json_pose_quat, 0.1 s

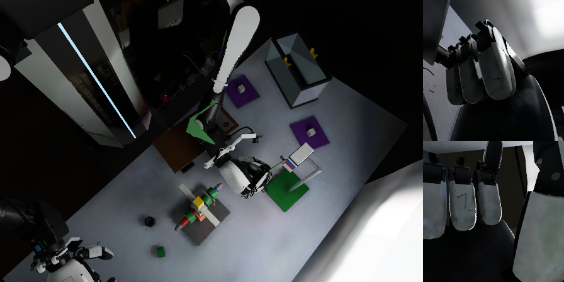R 410 -292 74, 35 69 -63, -89 45 0, 43, tips 39 102 69, 40 34 75, 23 74 8, 39 72 -5, 53 72 -17. L 501 202 90, 40 53 -75, 87 -48 12, 1, tips 32 -86 67, 31 -58 69, 19 -74 9, 32 -73 -5, 47 -73 -20. Camera 541 -50 857, -27 23 -93, 65 76 0
{"right": {"position": [0.410, -0.292, 0.074], "rotation": [0.364, -0.475, 0.769, 0.225], "gripper": 0.043, "thumb": [0.039, 0.102, 0.069], "index": [0.040, 0.034, 0.075], "middle": [0.023, 0.074, 0.008], "ring": [0.039, 0.072, -0.005], "little": [0.053, 0.072, -0.017]}, "left": {"position": [0.501, 0.202, 0.090], "rotation": [0.129, -0.795, -0.492, -0.329], "gripper": 0.001, "thumb": [0.032, -0.086, 0.067], "index": [0.031, -0.058, 0.069], "middle": [0.019, -0.074, 0.009], "ring": [0.032, -0.073, -0.005], "little": [0.047, -0.073, -0.020]}}

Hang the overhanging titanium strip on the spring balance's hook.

{"right": {"position": [0.411, -0.292, 0.074], "gripper": 0.048, "thumb": [0.039, 0.101, 0.069]}, "left": {"position": [0.499, 0.203, 0.080], "rotation": [0.133, -0.797, -0.490, -0.327], "gripper": 0.000}}
